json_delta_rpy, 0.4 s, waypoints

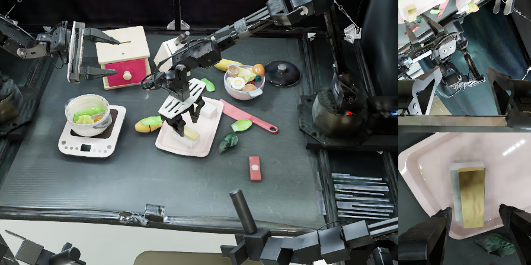R -56 -67 49, 1 -3 -100, 83 -56 3, 50. L 24 122 219, 6 -99 -15, 86 -2 51, 69. Camera -916 -147 980, 67 4 -74, 5 -100 -1

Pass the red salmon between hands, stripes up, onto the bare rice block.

{"right": {"position": {"x": -39.0, "y": -70.5, "z": 42.7}, "rotation": {"roll": 1.3, "pitch": 0.4, "yaw": -20.6}, "grip": 0.73}, "left": {"position": {"x": 0.0, "y": 0.1, "z": -0.2}}}
